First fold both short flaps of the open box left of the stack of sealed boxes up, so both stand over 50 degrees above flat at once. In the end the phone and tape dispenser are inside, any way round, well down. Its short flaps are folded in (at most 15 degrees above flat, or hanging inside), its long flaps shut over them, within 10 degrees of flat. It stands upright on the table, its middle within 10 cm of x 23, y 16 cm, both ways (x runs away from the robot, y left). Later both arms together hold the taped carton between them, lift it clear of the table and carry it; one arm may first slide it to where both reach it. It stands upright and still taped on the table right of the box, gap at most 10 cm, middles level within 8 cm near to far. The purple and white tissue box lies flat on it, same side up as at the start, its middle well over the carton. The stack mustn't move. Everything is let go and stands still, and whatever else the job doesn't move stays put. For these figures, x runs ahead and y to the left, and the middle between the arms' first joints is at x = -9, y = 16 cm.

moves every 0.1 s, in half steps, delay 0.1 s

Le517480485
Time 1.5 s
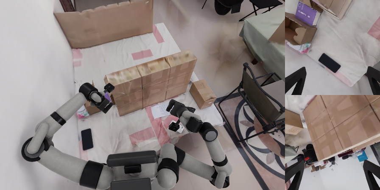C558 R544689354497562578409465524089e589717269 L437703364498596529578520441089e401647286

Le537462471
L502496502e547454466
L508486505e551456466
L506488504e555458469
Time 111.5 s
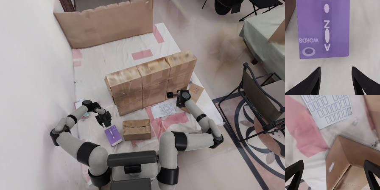C558 R568769404504599510517489598090e587704312 L425781361506593464414487450045e396687312

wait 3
R500514500
R502530500502502500500
R502542500
R498548498500502500500
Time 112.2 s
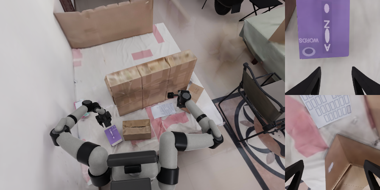C558 R569773404504599511518489598090e586705312 L425781361506593464414487450045e396687312

R503530494
R507516487500502500500
R523510470500504498500
R536512453498506498500
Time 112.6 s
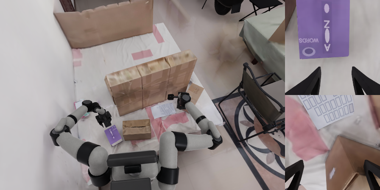C558 R570776403504599512519487597090e587706311 L425781361506593464414487450045e396687312

R549516446496510498500
R553520446496512498500
R537520461496510498500
R520520474494506497500
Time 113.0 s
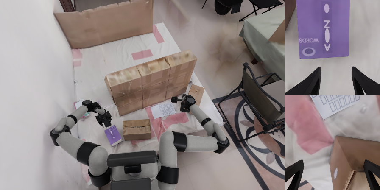C558 R578775396505599514523485596090e591701306 L425781361506593464414487450045e396687312

R499514484494504499500
R491508489
R491486491
R491464491
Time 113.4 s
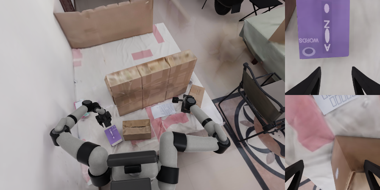C558 R578775396506599513525486596090e591699305 L425781361506593464414487450045e396687312

R492446495
R494438501
R499458512517508483479
R502482522535516469479
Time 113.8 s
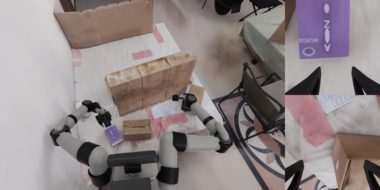C558 R578764396510598516528482594080e591696305 L425781361506593464414487450045e396687312

R494500524539516463470
R492510519537518465481
R486504523539518465470
R487496529541516465481
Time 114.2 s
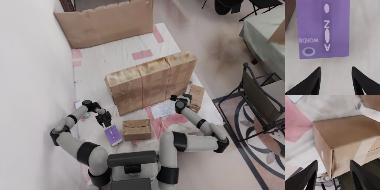C558 R580765400541583538529449581038e588703308 L425781361506593464414487450045e396687312

R489488533545516466471
R495486530545518464481
R488510525532514475482
R486530527521508484494
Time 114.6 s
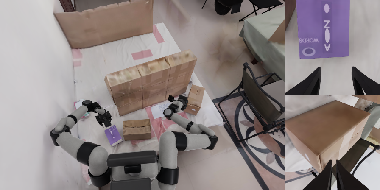C558 R580766405564558551521423560000e582714313 L425781361506593464414487450045e396687312

R491520515513504493500
R490516499
R494500499
R496494502
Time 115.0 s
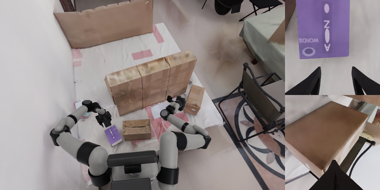C558 R580769407567553552520420556000e578721315 L425781361506593464414487450045e396687312

R494494501
R496496502
R496496502
R496498502
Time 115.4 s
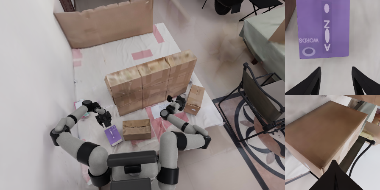C558 R579768407567553552520419556000e577722315 L425781361506593464414487450045e396687312

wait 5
Re497528488
Re492554473
R497522490494500503500e487566465
R495536484490500505500e483570460
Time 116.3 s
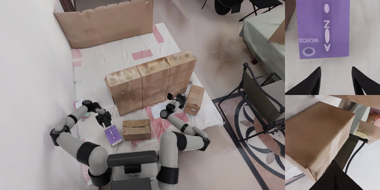C558 R579764409567549556517417552000e576727312 L425781361506593464414487450045e396687312

R501528486492504505500e478574458
R507514487496506504500e470576457
R507514485494504501500e464578453
R510518483494504501500e458578452
